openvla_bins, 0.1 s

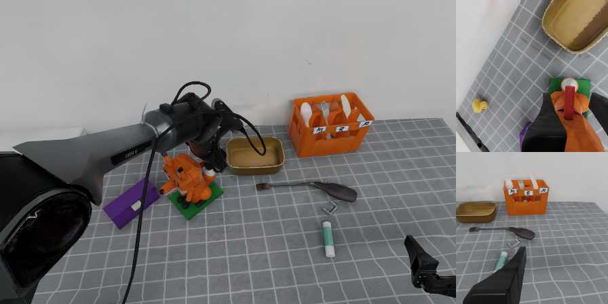R 358 151 426, 2 -48 88, 100 -4 -4, 100. L -52 4 628, -1 29 96, 63 74 -21, 48. Camera 616, -3 -66 -75

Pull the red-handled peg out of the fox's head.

128 128 128 128 128 128 255 129 129 129 128 128 128 117
